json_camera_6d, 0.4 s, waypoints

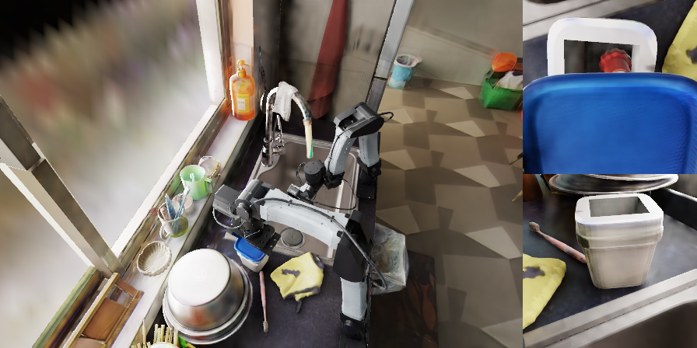R 90 153 1077, -61 70 -37, -78 -46 43, 98. L -22 198 905, 1 56 83, 86 42 -29, 93. Camera 982, 0 -68 -74
{"right": {"position": [0.090, 0.153, 1.077], "rotation": [-0.129, -0.554, -0.822, -0.779, -0.457, 0.430], "gripper": 0.098}, "left": {"position": [-0.022, 0.198, 0.905], "rotation": [0.508, -0.713, 0.483, 0.861, 0.417, -0.290], "gripper": 0.093}}

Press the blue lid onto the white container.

{"right": {"position": [0.090, 0.153, 1.077], "rotation": [-0.129, -0.554, -0.822, -0.779, -0.457, 0.430], "gripper": 0.098}, "left": {"position": [-0.034, 0.190, 0.908], "rotation": [0.577, -0.666, 0.473, 0.817, 0.466, -0.341], "gripper": 0.053}}
